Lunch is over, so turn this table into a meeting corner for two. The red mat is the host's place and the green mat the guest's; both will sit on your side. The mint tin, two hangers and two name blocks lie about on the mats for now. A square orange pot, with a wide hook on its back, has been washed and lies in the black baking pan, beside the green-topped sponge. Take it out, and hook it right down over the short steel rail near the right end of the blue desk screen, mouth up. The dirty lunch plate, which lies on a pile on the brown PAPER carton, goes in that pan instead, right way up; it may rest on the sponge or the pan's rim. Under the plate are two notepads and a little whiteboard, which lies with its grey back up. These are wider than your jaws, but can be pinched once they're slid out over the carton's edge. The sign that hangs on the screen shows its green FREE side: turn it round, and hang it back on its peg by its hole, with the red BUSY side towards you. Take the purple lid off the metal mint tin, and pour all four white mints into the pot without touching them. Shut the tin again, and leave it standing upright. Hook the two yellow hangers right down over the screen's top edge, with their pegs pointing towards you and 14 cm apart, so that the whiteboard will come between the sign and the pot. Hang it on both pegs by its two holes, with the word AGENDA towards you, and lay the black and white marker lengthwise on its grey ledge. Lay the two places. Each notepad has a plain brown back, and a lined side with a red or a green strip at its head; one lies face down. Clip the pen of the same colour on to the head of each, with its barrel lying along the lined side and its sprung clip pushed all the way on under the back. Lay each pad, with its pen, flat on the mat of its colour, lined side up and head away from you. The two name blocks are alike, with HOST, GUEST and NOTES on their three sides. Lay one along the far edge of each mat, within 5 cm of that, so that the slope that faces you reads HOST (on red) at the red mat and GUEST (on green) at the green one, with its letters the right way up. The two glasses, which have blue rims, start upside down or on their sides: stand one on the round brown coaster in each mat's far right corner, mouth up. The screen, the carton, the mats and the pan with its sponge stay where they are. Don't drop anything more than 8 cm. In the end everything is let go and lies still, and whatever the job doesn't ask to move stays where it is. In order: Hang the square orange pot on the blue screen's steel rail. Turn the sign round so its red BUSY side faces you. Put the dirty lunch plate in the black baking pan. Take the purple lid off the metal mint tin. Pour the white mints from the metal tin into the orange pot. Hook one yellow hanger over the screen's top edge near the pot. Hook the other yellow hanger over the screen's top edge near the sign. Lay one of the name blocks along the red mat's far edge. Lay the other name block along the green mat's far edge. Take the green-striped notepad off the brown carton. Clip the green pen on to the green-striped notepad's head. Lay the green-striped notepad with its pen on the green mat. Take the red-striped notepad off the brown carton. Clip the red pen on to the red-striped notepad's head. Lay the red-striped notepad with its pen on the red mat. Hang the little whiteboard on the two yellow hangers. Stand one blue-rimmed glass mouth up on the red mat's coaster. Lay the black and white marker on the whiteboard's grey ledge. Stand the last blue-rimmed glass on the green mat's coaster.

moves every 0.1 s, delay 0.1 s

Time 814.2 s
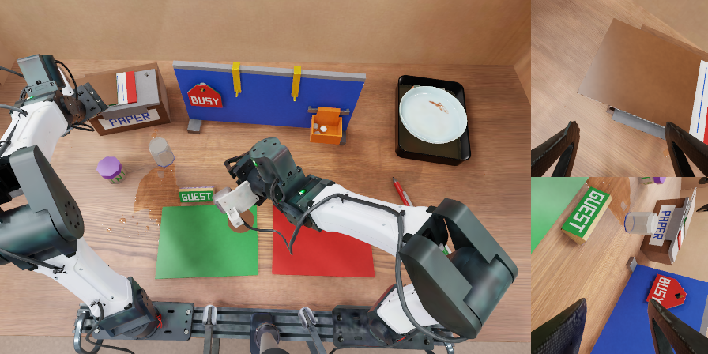C563 R483668337438558552456419538055 L388666377477575563575472560076

L500470493532484454500
L500473493532485454500
L499480495530485454500
L499488495528485453500
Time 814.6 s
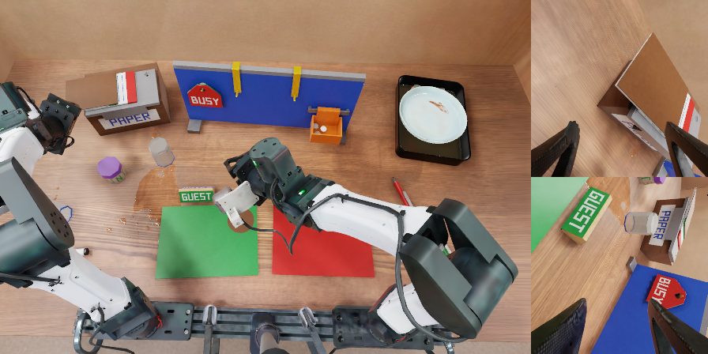C563 R483668337438558552456419538055 L382667371490565575539433563076

L496478501526488461500
L492471505524490468500
L498472509518496479500
L504479508512500486500
